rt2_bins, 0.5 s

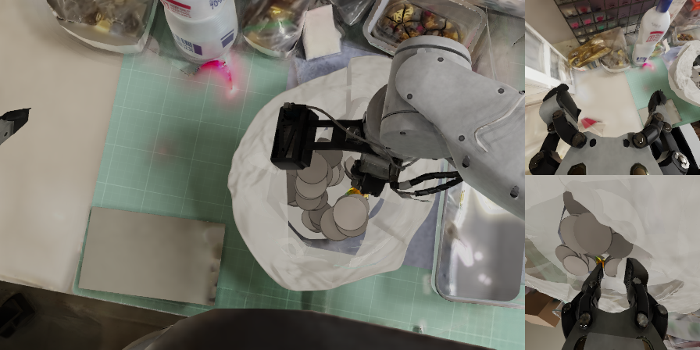R 392 -62 28, -11 13 -98, 99 2 -11, 38. L 360 351 233, 80 -20 -56, -25 -97 0, 120. Camera 184 22 1030, 17 3 -98, 19 -98 0

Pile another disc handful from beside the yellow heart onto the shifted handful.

0 128 128 128 127 128 128 202 128 128 128 128 128 128 0
